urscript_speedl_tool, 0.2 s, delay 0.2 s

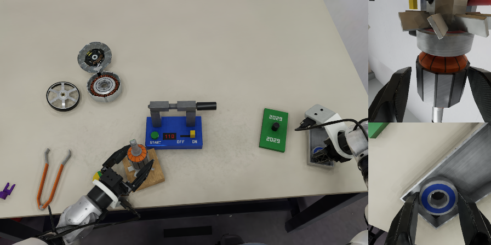R 341 668 294, -13 97 18, 81 -1 59, 42. L -98 590 255, 61 3 80, -80 3 61, 57. Camera 687, 0 87 50, 100 0 0

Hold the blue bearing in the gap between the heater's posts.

speedl(in_tool([0.045, -0.045, -0.053, 0.13, 0.18, 0.01]), a=5) # right
rq_move(255) # right
speedl(in_tool([-0.002, 0.000, -0.004, 0.00, 0.02, 0.02]), a=5) # left
rq_move(68) # left
